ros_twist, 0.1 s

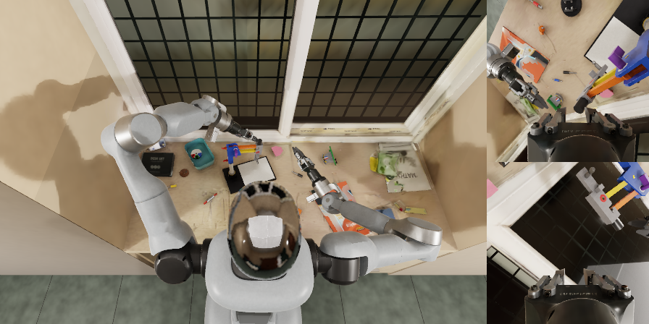R 538 -189 246, 83 52 18, -48 52 70, 30. L 537 -2 323, 11 -63 -77, 60 66 -46, 32. Camera -151 26 1309, 50 2 -86, 0 -100 -2

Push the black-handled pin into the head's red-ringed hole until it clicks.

right_twist: {linear: {x: -0.016, y: -0.045, z: -0.039}, angular: {x: 0.49, y: 0.51, z: -0.39}}
right_gripper: {position: 0.030}
left_twist: {linear: {x: 0.000, y: 0.000, z: 0.000}, angular: {x: 0.00, y: 0.00, z: 0.00}}
left_gripper: {position: 0.032}
